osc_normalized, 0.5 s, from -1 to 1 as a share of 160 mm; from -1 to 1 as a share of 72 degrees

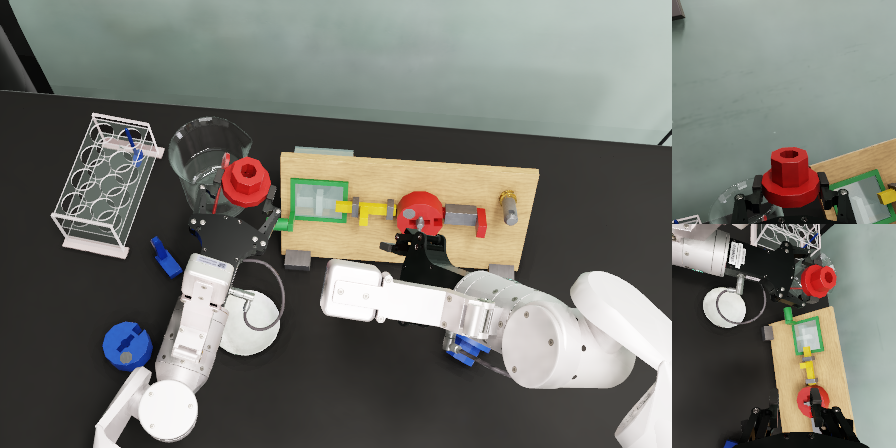R 527 -41 234, 48 54 -70, 85 -8 52, 30. L 631 134 161, 98 -15 11, -13 -97 -18, 54. Camera 192 -28 1007, 44 6 -90, 13 -99 0

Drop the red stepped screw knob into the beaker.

[0.203, -0.267, -0.274, 0.252, -0.004, -0.399, 0.22, 0.374, 0.320, -0.112, -0.126, 0.100, 0.053, -0.19]
